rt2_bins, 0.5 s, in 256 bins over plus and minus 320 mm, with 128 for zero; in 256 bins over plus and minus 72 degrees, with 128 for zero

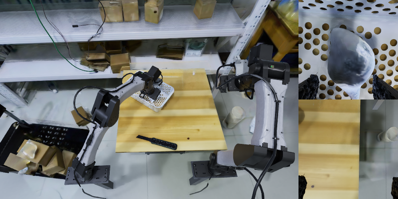R 277 -363 311, 47 -2 -88, -3 -100 1, 94. L 438 -29 45, 28 -18 -94, -58 -81 -2, 61. Camera -146 0 876, 55 -1 -83, -4 -100 -2

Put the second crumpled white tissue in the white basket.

0 128 128 128 128 128 128 0 127 129 148 125 123 128 115
